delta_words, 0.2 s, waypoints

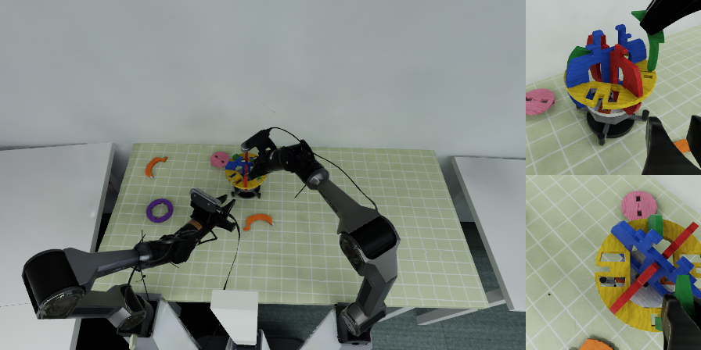R -2 742 532, -41 79 45, 72 -1 69, 7. L -87 769 418, 51 34 79, 84 1 -55, 22. Camera 944, 2 83 55, 100 -2 0

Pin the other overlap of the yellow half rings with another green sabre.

R left 1 down 4 away 1 tipaway 0 close 7 L right 0 tipaway 0 open 1
